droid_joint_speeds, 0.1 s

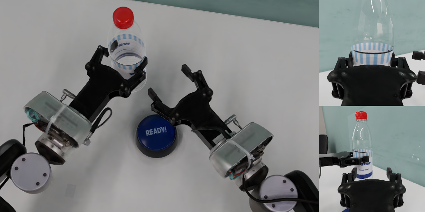R joints 27 19 -40 -73 29 -8 14, 584 22 146, 73 68 2, 68 -73 0, 69. L joints -30 31 48 -75 -29 -13 5, 624 107 162, 88 -48 0, -48 -88 0, 58. Camera 252 11 820, 39 4 -92, 9 -100 -1

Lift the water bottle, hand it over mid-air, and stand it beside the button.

[0.00, 0.06, 0.04, 0.00, 0.04, 0.00, 0.05, 0.01, -0.11, -0.12, 0.02, 0.42, -0.01, -0.17, -0.14, 0.45]
